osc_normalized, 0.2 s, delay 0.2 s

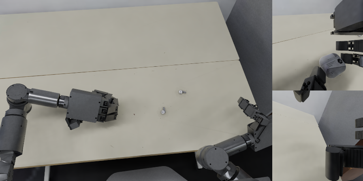R 358 -436 122, 94 -2 -35, 14 94 31, 124, tips -61 -28 152, -103 -169 146, -79 -190 142, -6 -90 64. L 452 139 76, 54 -2 -84, 8 -99 7, 44, tips -56 84 127, -69 145 128, -37 150 126, -11 105 32. Camera 58 47 887, 48 -6 -88, -12 -99 0

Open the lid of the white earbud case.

[0.000, 0.000, 0.000, 0.000, 0.000, 0.000, -1.00, 0.000, 0.000, 0.000, 0.000, 0.000, 0.000, 0.000, 0.000, 0.000, 0.000, 0.000, 0.000, 0.027, -0.051, 0.043, -0.022, -0.180, 0.000, 0.34, 0.000, 0.000, 0.000, 0.000, 0.000, 0.000, 0.000, 0.000, 0.000, 0.000, 0.000, 0.000]
